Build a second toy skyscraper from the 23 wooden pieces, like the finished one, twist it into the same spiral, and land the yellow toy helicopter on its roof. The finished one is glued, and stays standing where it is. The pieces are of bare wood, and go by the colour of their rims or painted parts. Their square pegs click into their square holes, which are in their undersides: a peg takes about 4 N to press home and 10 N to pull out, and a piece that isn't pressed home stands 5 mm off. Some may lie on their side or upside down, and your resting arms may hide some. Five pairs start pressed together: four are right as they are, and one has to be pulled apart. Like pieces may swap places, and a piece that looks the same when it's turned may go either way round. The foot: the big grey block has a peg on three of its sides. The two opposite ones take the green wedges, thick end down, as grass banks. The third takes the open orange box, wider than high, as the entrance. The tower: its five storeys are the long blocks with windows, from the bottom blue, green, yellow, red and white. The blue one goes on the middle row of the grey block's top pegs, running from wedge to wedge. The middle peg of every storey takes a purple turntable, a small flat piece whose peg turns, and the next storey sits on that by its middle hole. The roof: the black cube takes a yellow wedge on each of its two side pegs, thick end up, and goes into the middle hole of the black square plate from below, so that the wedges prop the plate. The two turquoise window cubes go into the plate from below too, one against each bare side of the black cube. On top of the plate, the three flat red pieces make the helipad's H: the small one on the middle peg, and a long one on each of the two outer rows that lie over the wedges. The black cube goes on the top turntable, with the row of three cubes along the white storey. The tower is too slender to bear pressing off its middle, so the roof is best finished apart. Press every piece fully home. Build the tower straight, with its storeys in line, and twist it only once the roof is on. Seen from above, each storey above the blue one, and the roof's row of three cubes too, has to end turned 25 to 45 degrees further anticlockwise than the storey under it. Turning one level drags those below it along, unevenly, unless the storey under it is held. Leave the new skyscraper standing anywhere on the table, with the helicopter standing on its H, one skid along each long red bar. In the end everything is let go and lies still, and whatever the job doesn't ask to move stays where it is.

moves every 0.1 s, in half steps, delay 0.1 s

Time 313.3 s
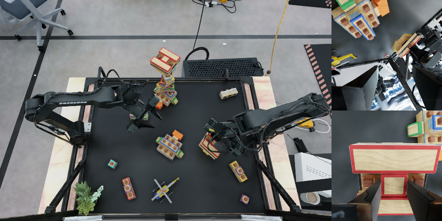C566 R553721307459590490432477570031 L491701325575559469563453562045

R484462491467544523490
R486462492467540523490
R489464492467534519490
R490466492470530518490
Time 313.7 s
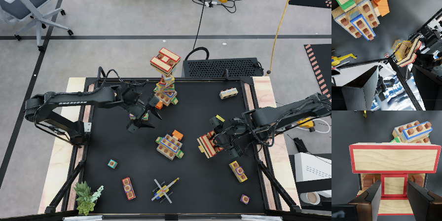C566 R550714306442580485459487590031 L491701325575559469563453562045

R491470495474526515490
R495474497477520513490
R496482498482514508490
R497490496489508503490
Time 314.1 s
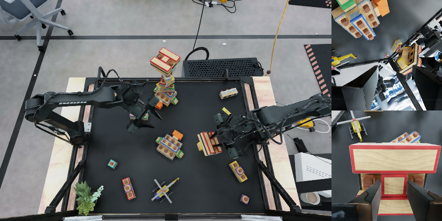C566 R549709305433572482473498596031 L491701325575559469563453562045

R501494498
hold
hold
hold
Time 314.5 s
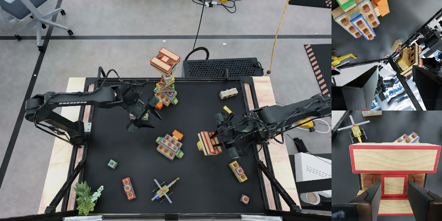C566 R549708305432571482475501597031 L491701325575559469563453562045

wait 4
L498506495501502503500
L491524484504510509500
L479548468508520515500
L462570452511532522500
L445582438513542526500
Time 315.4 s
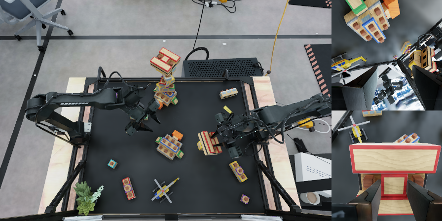C566 R549708305432571482475501597031 L487709319564567463574457551045

L426592430513550530500
L414590428511556534500
L400586429509562534500
L387576432505564532500
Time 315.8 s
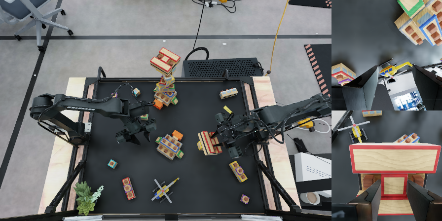C566 R549708305432571482475501597031 L470727304530581450595474515045

L381564438500564530500
L382550449497560530500
L388536459494556528500
L401524469494550524500
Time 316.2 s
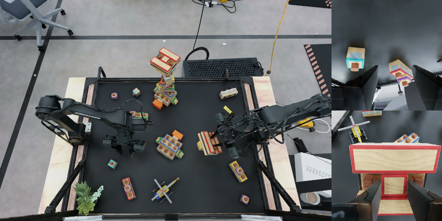C566 R549708305432571482475501597031 L446736294490582443596493473045

L417514477494540519500
L437508486494528515500
L464502492494516511500
L486502497498508504500
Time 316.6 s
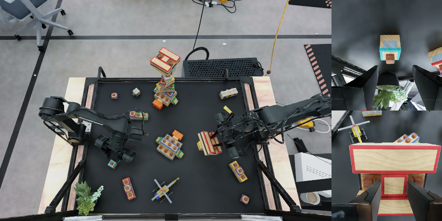C566 R549708305432571482475501597031 L434738290470577444588501453045

hold
hold
hold
hold
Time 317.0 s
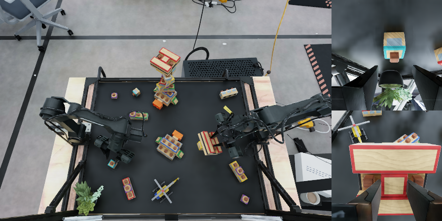C566 R549708305432571482475501597031 L433738290469577444588501452045

L497510496
L494522490
L492528489499498502500
L493526487
L492526489
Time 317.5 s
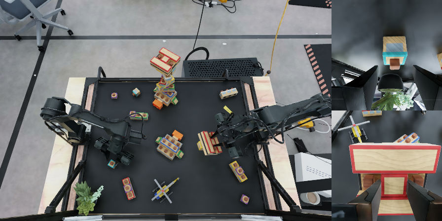C566 R549708305432571482475501597031 L433743288469577444588501453045

L494528490
L494528490
L492522493
L494516494
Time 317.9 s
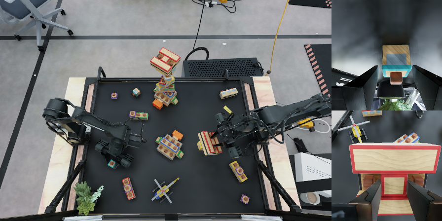C566 R549708305432571482475501597031 L431748286469577444588501453045

L497514494
L497512496
L496508498
L496502498500500500460
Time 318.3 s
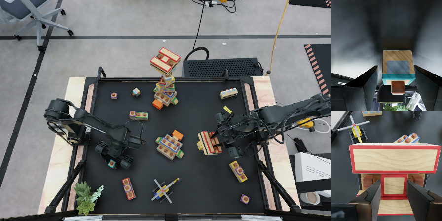C566 R549708305432571482475501597031 L431750286469577444588501453045

L498500499500500500460
L498500499500500500468
L500500500500500500470
L500500500500500500470
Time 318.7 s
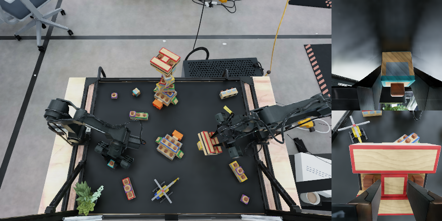C566 R549708305432571482475501597031 L431750286470577444588501453031

L498502499499498502470
L498488499
L500476500
L500480500
L500482500
L498474499
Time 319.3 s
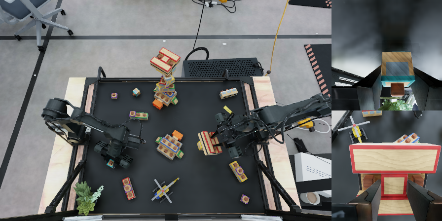C566 R549708305432571482475501597031 L431746286470577444588501453031

L500470500
L500470500
L501470498
L500482500
